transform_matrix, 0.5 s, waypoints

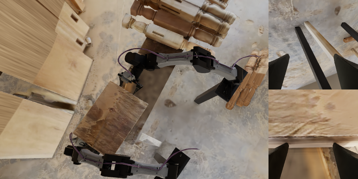R 452 112 63, -8 93 -36, 100 7 -5, 87. L 390 454 -96, 2 -40 -92, 14 -90 40, 87. Camera 271 290 1239, 12 -17 -98, -80 -60 0
right matrix: 0.019 0.997 -0.078 0.452 0.364 0.066 0.929 0.112 0.931 -0.046 -0.362 0.063; gripper: 0.087
left matrix: 0.989 0.144 0.020 0.390 0.140 -0.905 -0.403 0.454 -0.040 0.401 -0.915 -0.096; gripper: 0.087

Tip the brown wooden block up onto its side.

right matrix: -0.008 0.998 -0.064 0.453 0.367 0.062 0.928 0.112 0.930 -0.016 -0.366 0.065
left matrix: 0.990 0.101 0.100 0.407 0.136 -0.874 -0.467 0.434 0.040 0.476 -0.879 -0.036
